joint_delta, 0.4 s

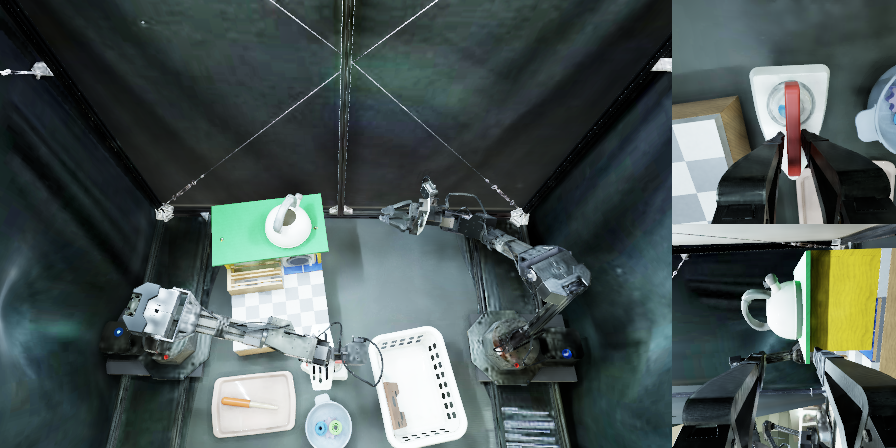R joints -66 8 36 115 67 -49, 307 -116 245, 13 99 1, 0 1 -100, 36. L joints -9 14 7 3 58 -15, -60 34 115, 1 -20 -98, -100 -6 0, 11. Camera -218 11 1244, 44 0 -90, 2 -100 0

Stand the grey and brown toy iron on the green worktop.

L501417454528643329489
